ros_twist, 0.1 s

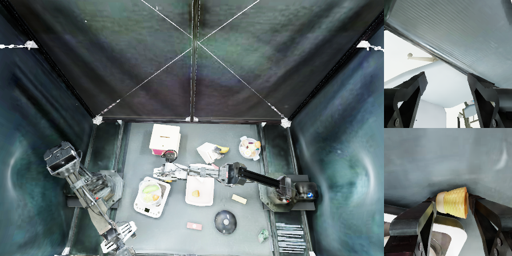R 62 130 14, 3 7 -100, -6 -100 -8, 40. L -245 279 132, -28 -21 -94, 61 -80 0, 55. Camera -203 10 1244, 43 -1 -90, 1 -100 1

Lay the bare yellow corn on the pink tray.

right_twist: {linear: {x: 0.011, y: -0.013, z: 0.105}, angular: {x: 0.12, y: -0.11, z: 0.06}}
right_gripper: {position: 0.000}
left_twist: {linear: {x: 0.000, y: 0.000, z: 0.000}, angular: {x: 0.00, y: 0.00, z: 0.00}}
left_gripper: {position: 0.055}
